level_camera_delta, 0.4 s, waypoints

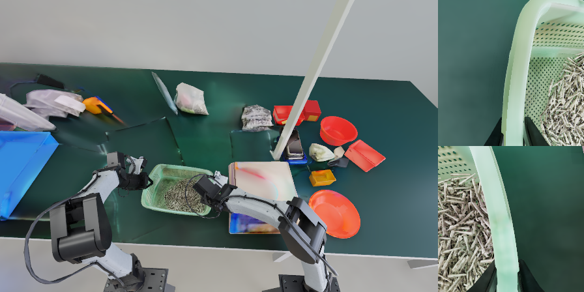R -9 800 360, -13 87 48, 95 24 -18, 15. L -291 788 416, 37 84 39, 93 -37 -7, 15. Camera 865, 2 78 63, 100 -3 0

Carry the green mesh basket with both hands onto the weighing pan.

R497453501501501502485 L500457503502500500485
